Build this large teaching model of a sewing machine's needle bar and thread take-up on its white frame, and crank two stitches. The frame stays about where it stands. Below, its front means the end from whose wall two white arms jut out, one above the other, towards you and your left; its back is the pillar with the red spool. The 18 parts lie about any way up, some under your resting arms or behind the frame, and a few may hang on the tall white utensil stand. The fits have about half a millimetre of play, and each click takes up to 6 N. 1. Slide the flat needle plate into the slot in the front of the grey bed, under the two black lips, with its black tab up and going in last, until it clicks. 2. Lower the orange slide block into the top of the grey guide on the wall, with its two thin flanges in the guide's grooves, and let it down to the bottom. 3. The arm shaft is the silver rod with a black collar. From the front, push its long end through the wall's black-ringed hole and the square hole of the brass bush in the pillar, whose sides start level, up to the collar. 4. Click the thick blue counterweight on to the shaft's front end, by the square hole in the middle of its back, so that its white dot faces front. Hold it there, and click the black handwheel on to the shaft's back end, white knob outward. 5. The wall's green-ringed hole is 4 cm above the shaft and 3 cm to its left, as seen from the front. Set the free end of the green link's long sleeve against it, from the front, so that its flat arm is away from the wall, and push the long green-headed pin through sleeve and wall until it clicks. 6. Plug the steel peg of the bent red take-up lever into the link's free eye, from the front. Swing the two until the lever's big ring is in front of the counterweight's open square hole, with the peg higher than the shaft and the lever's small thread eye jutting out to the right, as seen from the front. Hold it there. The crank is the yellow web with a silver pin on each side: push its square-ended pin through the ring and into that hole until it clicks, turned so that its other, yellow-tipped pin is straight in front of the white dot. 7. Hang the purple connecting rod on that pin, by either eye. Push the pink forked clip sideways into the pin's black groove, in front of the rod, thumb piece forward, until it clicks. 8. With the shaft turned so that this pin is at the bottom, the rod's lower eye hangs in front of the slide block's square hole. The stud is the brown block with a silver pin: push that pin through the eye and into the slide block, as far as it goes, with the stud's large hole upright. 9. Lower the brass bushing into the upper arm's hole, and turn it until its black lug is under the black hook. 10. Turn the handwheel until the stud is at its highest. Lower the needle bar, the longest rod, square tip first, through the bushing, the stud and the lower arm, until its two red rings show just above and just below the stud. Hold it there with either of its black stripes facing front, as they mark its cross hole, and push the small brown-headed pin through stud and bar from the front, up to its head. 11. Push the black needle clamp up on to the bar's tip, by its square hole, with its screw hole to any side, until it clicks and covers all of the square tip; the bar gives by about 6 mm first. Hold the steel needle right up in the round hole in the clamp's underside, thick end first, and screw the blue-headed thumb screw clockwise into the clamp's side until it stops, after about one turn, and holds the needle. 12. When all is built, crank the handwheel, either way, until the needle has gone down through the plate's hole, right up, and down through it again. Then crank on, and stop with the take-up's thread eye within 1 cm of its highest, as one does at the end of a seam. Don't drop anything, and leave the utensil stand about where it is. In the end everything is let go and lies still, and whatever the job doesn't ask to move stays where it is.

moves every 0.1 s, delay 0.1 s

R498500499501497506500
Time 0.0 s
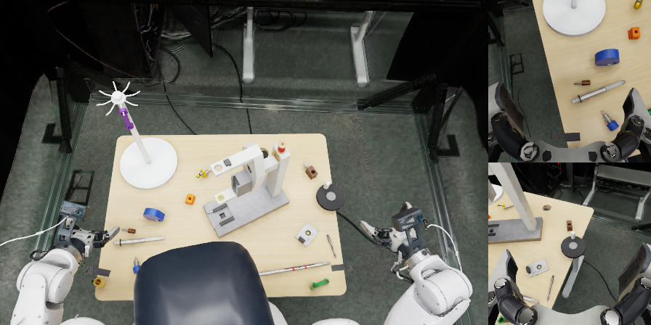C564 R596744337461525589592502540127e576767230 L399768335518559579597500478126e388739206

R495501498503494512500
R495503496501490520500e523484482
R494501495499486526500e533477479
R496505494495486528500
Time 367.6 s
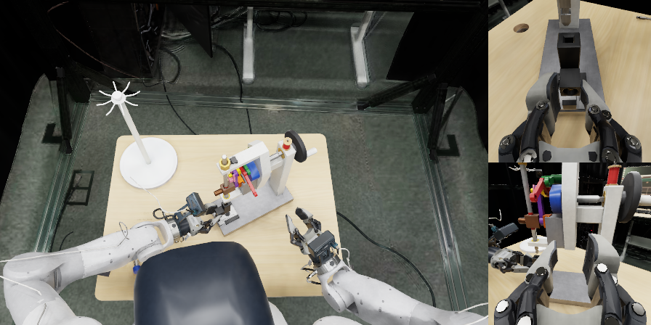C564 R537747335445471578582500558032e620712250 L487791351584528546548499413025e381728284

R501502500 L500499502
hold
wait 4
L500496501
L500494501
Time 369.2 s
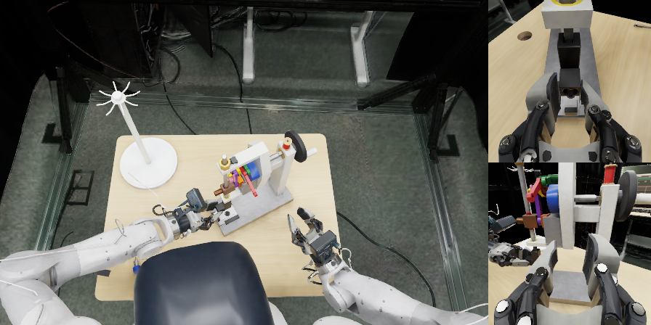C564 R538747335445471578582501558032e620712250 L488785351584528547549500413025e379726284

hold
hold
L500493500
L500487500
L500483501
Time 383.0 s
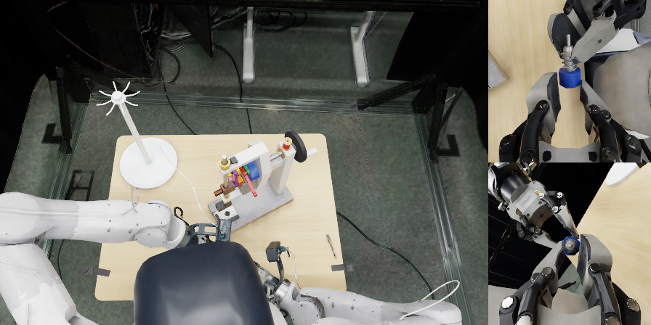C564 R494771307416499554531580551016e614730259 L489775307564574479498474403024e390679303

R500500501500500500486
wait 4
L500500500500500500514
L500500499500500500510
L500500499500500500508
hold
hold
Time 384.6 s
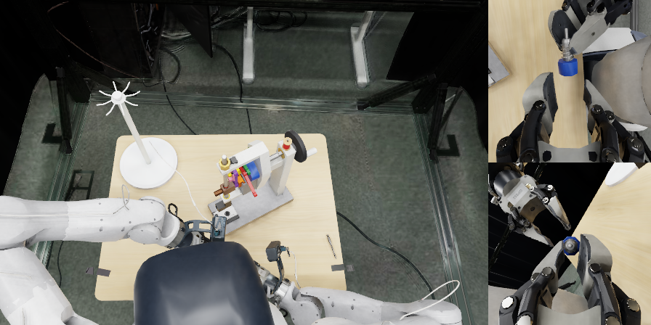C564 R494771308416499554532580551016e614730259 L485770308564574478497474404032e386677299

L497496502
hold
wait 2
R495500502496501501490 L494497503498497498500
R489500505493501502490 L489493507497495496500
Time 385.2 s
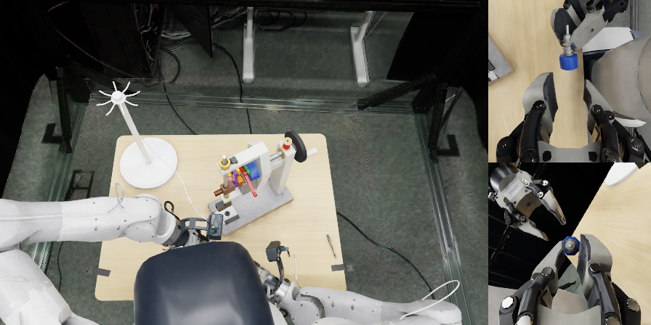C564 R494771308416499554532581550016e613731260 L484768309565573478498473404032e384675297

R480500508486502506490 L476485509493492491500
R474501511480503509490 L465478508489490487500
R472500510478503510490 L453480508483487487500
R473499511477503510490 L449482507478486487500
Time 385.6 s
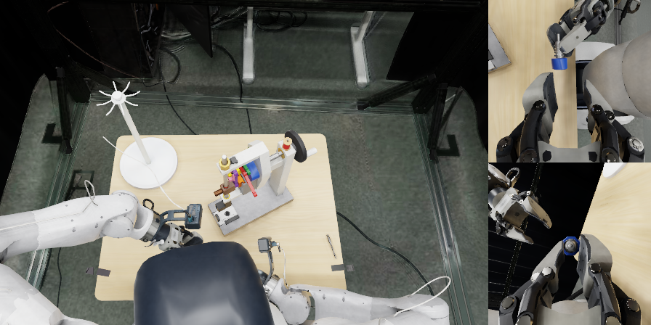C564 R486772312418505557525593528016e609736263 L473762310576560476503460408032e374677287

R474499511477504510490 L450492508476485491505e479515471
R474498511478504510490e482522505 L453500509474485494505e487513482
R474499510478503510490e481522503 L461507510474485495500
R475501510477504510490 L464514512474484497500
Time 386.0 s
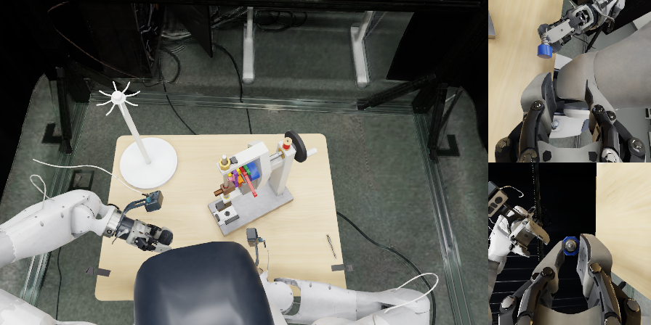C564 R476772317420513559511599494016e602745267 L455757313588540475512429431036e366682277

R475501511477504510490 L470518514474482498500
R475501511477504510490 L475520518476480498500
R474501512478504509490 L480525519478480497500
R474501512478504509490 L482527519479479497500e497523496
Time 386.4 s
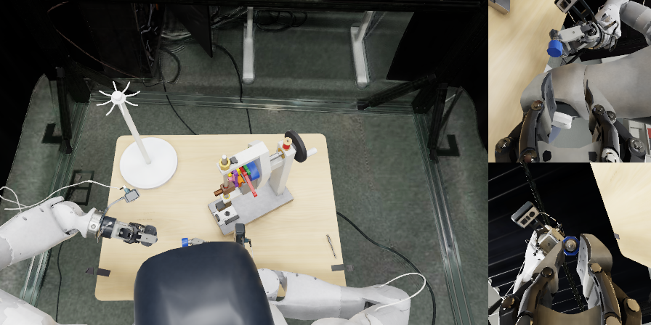C564 R464774322421522557494590457016e592753270 L443764321596527490523407470037e365689277

R475501512481503508490 L495523512485484497500e496524492
R477502512483503507490e474518499 L507515509492489496500
R487501507491502504490e484512496 L508507504496495497500
R497501503497502502490 L503503500
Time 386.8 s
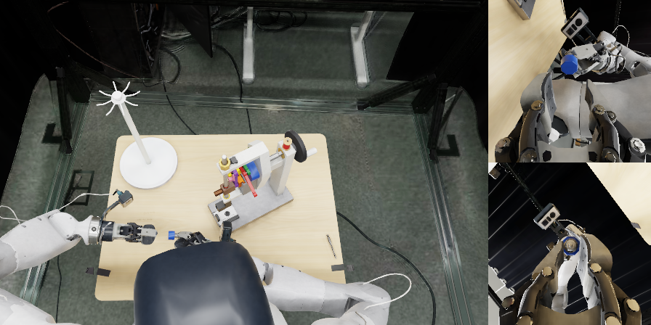C564 R456773326421527555484577439016e584758272 L443771325597522502522403488037e365695276

R501502501
hold
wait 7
L504501501
L508502501
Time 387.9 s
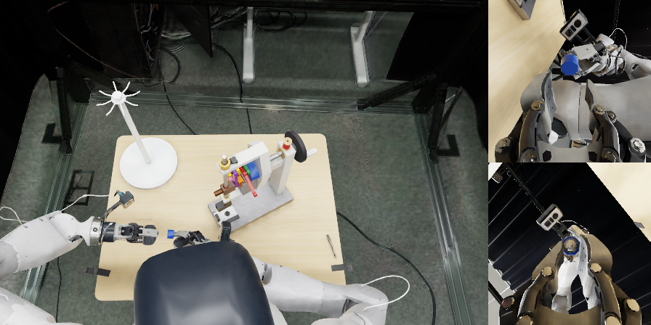C564 R456774326421527555483577438016e583759271 L444771325597522503523403488037e365695277

L511502500500501501500
L511502500e499507497
L511501501e498509495
L508500501
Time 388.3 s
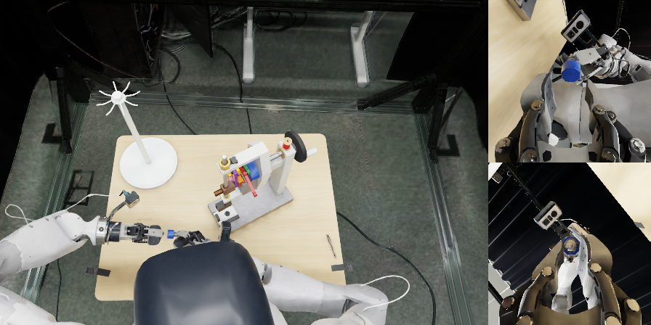C564 R456774326421527555483577438016e583759271 L448772325597524502524404488037e365697277

L506500501
L506501500
L506501500
L506501500e499506497
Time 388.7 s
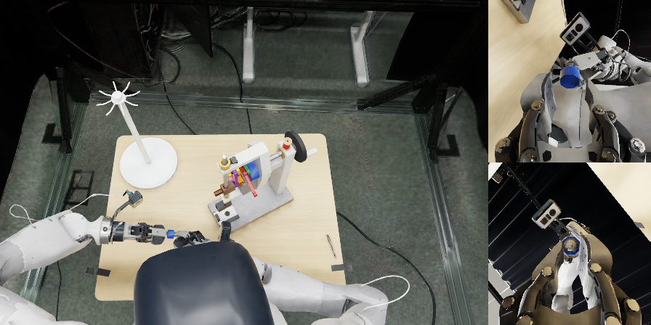C564 R456774326421527555483577438016e583759271 L450773325597523502523403488037e365699277

L506501500e499507496
L504500500
hold
L500500500500500500463
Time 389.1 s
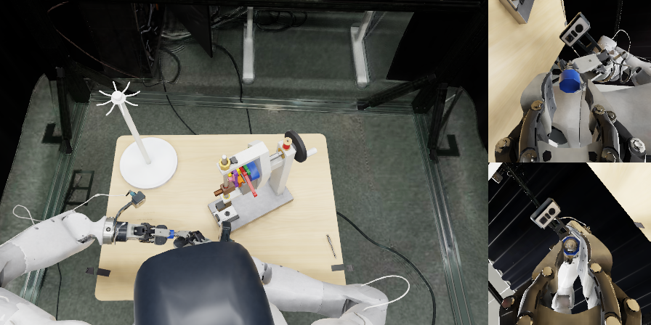C564 R456774326421527555483577438016e583759271 L452773325597523502523403488037e365700276

L500500500500500500463
L500500500500500500476
L500500500500500500477
L500500500500500500477
L500500500500500500477
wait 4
R500501500500500500514
R500501500500500500510
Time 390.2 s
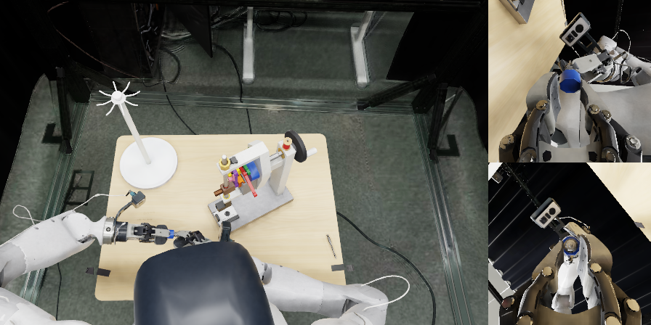C564 R456774326421527555483577438017e583759271 L452773325597523502523403488024e365700276

R500500500500499500507
hold
hold
hold
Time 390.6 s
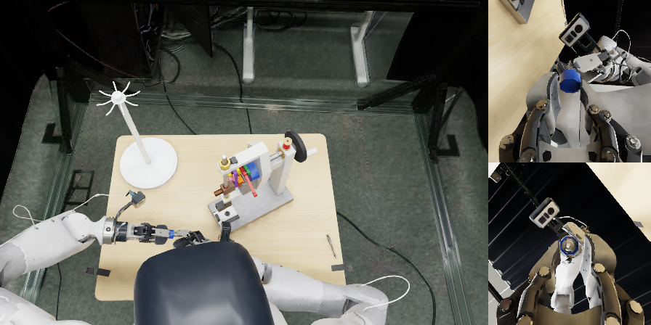C564 R456774326421527554483577438024e584759271 L452773325597523502523403488024e365700276

R506497497
R510496493
R510496492
R506498495
R505498496
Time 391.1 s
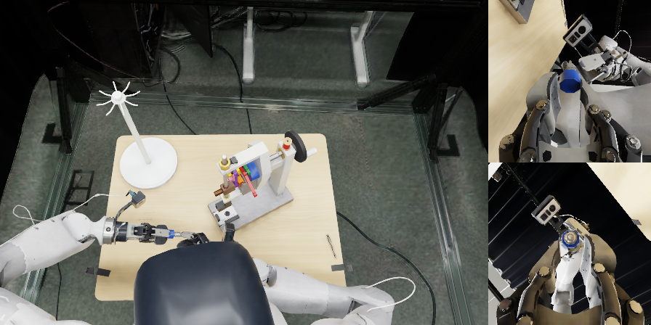C564 R459773324420527554484577438024e587758270 L452773325597523502523403488024e365700276

R505498496
R506498496
R506498496
R505497495
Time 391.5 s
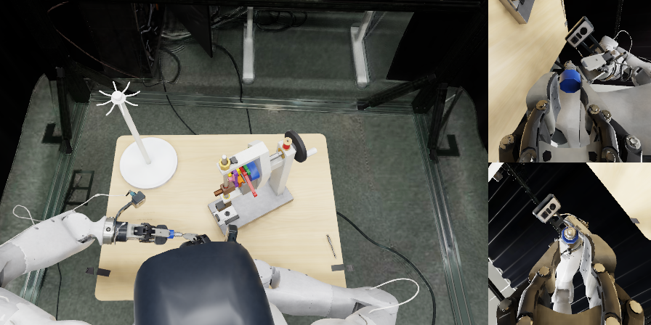C564 R461772322421527554484577438024e589757269 L452773325597523502523403488024e365700276

R505497495
R504498497
R502500499
hold
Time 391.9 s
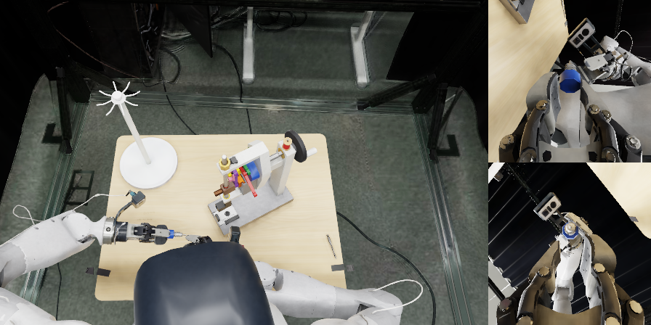C564 R463772321421527554484577438024e591756268 L452773325597523502523403488024e365700277

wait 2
R507498501503501498500 L503501502499498499490
R513496504506501495500 L505502503497497498490
R527492509513502490500 L508505505493495495490
R538489514520502486500 L509508507491492494490
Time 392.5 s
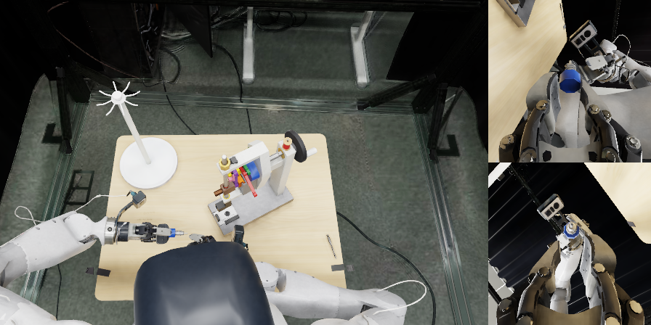C564 R469770323424527559489584446024e595752267 L453773327598520506520402494024e366702277

R543488515524502483500 L508510507491491494490e503517499
R543488515525503482500 L508509507490491493490e502518497
R542488514524503482500e523476488 L508507508490491493490
R540489513524503481500e521477486 L508507506490491493490
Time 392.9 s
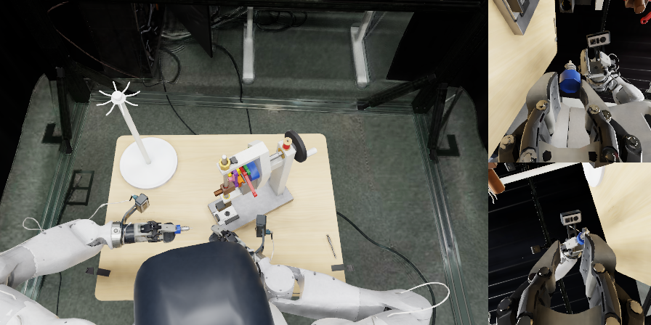C564 R484766329432523569508597475024e604743265 L456776330598513515512401508024e367707278

R539489512524503481500 L508507507491491493490
R537490510524503482500 L508508506491491493490
R536491508525503482500 L509507507491491493490e503516495
R535491507525503482500 L509507507490491493490e503517494
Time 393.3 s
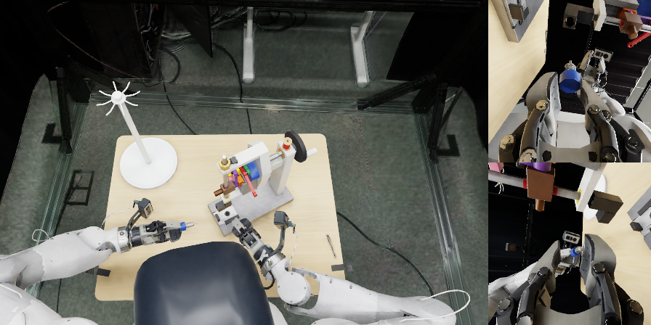C564 R502760334441512580538592514024e612733259 L460779333596506528499403523024e369712278

R534492506524503482500 L510505509490490493490
R533493506524504481500 L511505509490491493490
R533493504524504481500 L514505508491492493490
R532493502523504481500 L514505509492492493490
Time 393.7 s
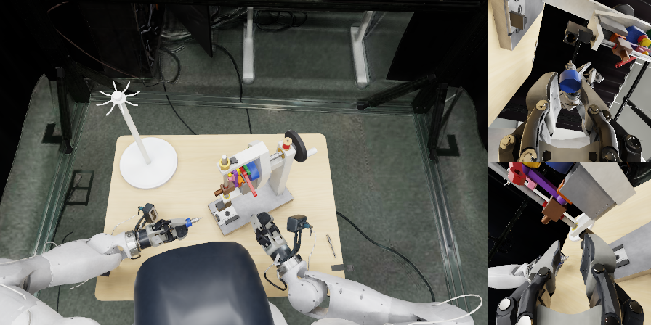C564 R513755336446498584558571539024e616725256 L464781337592502539487407534024e370717277

R532493501523504481500 L514503508493493494490e505515497
R531492500524503482500 L513502507494494496490e504514496
R532492500524503481500 L512500507496496497490
R534492500524504481500 L512499506497498497490
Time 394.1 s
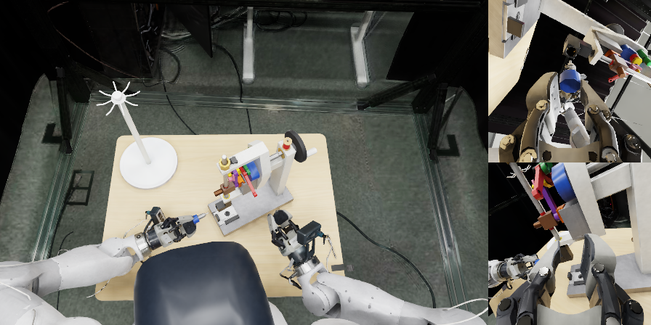C564 R527750335447481583577530556024e619718252 L470782340588500548477412542024e373722278

R533492500522504484500 L510500506
R531493501519503486500 L508501505
R518497501510502492500 L504500504
R507500502502501497500 L501499502
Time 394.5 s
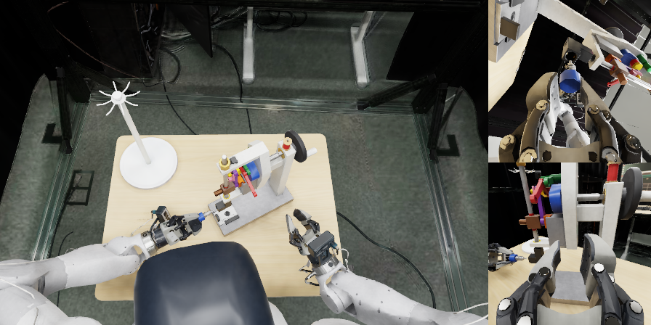C564 R538747335446471579582501557024e620713250 L473782341588499548475413543024e375724279

hold
hold
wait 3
Le498509488
Le497518476
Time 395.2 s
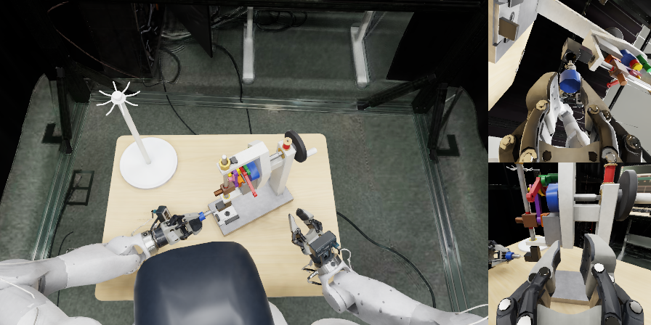C564 R538747335445471579582500557024e620712250 L473782342588499548476413543024e375725278

Le498516478
hold
hold
L501501498
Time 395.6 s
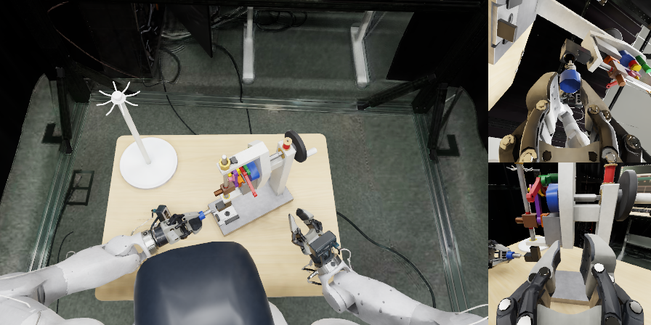C564 R538747335445471579582500557024e620712250 L473782342587499549475413543024e374729272

L501502498
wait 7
L502500501
L503500502500501501490
L505500503
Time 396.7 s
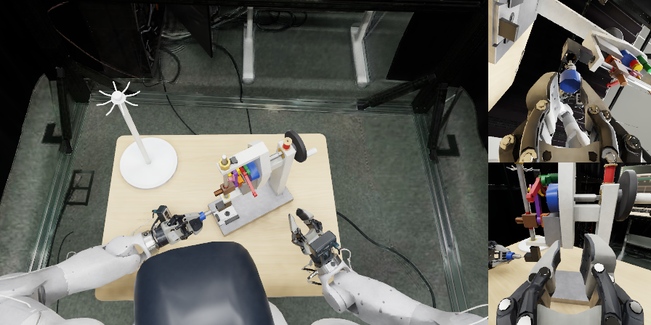C564 R538747335445471579582500557024e620712250 L473782342588499548476413543024e374730272

L506499505
L505499504
L504500504
L504500504
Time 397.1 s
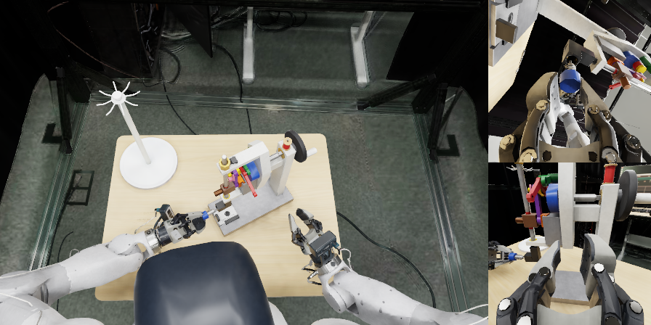C564 R538747335445471579582500557024e620712250 L475782343588500548476413543024e375730273

L503499503
L503499503
L504499504
L504499504
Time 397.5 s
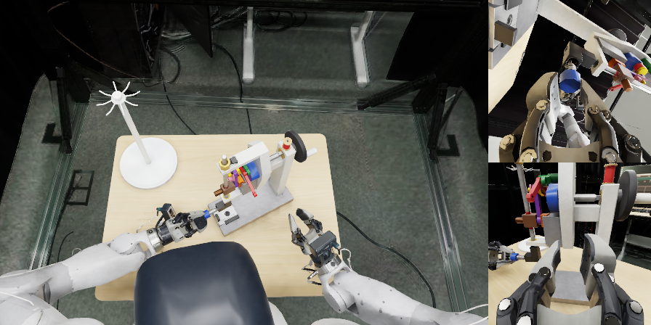C564 R538747335445471579582500557024e620712250 L477783344588500548476413543024e376731274

L502499503
L500499502
L500499502
L500499502
L500498502
L500498502
L500498501
hold
hold
L499499502
L499499502
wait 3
L502499502
L504500503
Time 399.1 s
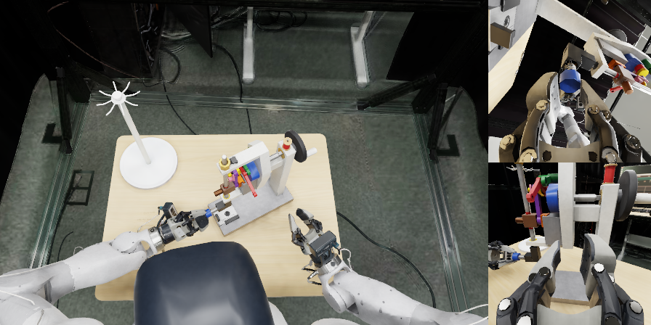C564 R538747335445471579582500557024e620712250 L478782345588500548477413543024e377731275

L505500503
L503500502
L502500501
hold
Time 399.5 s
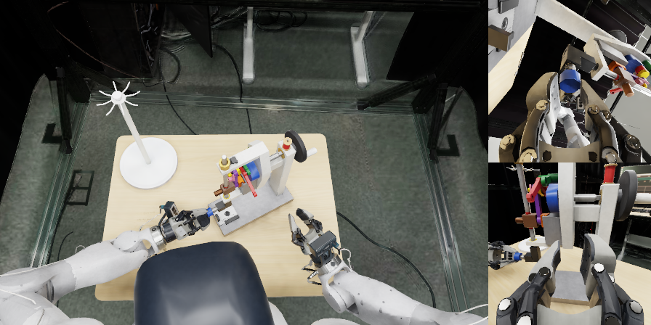C564 R538747335445471579582500557024e620712250 L479782345588500548476413543024e377731275

hold
hold
L502500501500500500504
L503500502
L502500501511500507500
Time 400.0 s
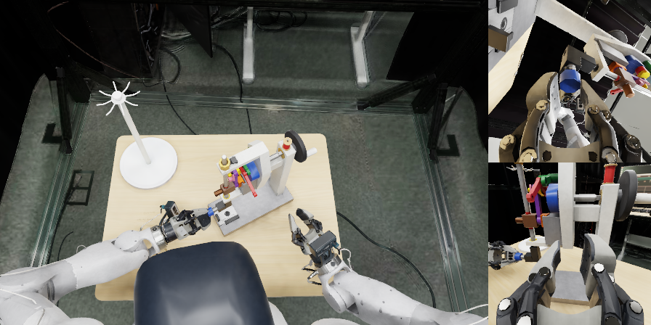C564 R538747335445471579582500557024e620712250 L479782346588500548476413543024e378731276

L502500501523500513500
L502500500526500515500
L502500500526500515500
L502500500526500515500
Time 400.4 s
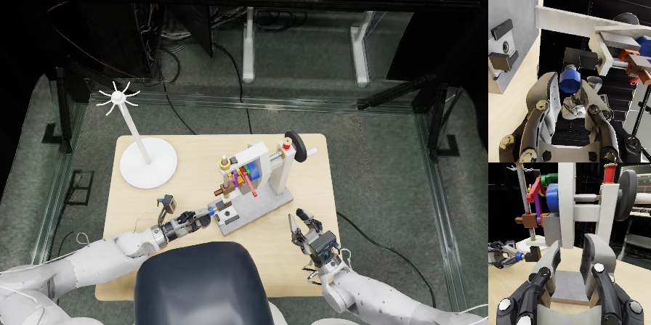C564 R538747335445471579582500557024e620712250 L479782346588500548493401512024e378731277

L502500500526500515500
L502500500526500515500
L502500499526500515500
L502500500526500516500
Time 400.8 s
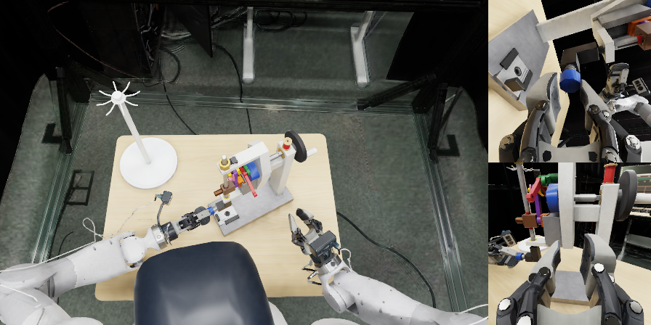C564 R538747335445471579582500557024e620712250 L479782347588500548516405472024e378730278

L502500500526500515500
L502499500526500515500
L502500499526499515500
L502500499527499515500
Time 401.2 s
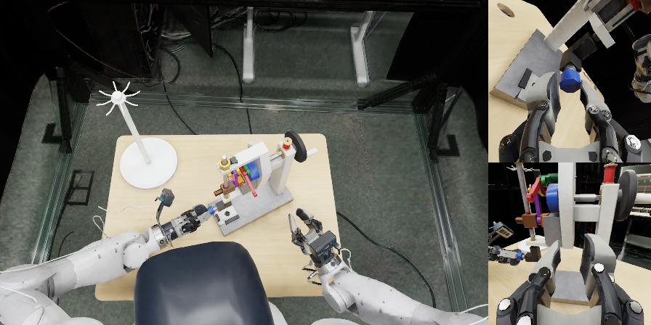C564 R538747335445471579582500557024e620712250 L479782347587501549537434435024e378730277

L503500499526500515500
L502500499526500515500
L502500499527500516500
L502500499526500516500
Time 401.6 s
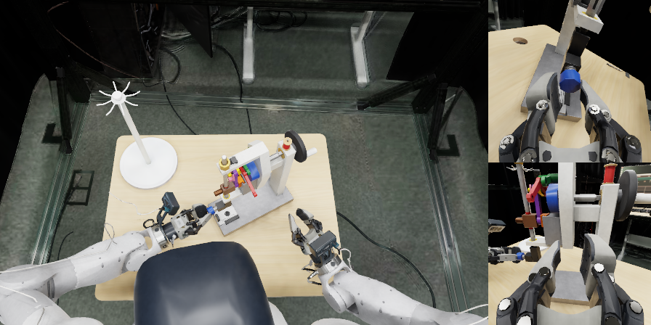C564 R538747335445471579582500557024e620712250 L479782347587501550547469418024e378731277

L503500499526501515500
L502500499526501515500
L502500499526500516500
L503500499527500516500
